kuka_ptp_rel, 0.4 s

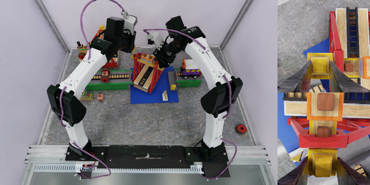R joints 23 117 126 -71 -21 -35, 407 -88 230, 26 51 -82, 89 -46 0, 31. L joints -26 108 110 -32 0 1, 485 65 286, 77 -39 -50, -46 -89 -1, 19. Camera -110 4 850, 49 3 -87, 1 -100 -3

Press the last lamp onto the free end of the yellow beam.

R: GRIP(17.9)
L: PTP_REL {A1 -0.36, A2 -1.14, A3 -4.92, A4 3.98, A5 0.27, A6 -0.24}
L: GRIP(5.0)
